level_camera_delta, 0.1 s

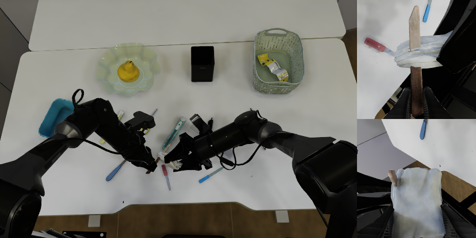R -48 756 214, -88 39 -28, 47 84 -29, 37. L -108 749 205, 46 83 -30, 65 -55 -52, 10. Camera 887, -4 91 41, 100 5 0

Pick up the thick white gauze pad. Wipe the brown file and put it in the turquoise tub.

R513498519500506501463 L500500500500500500490
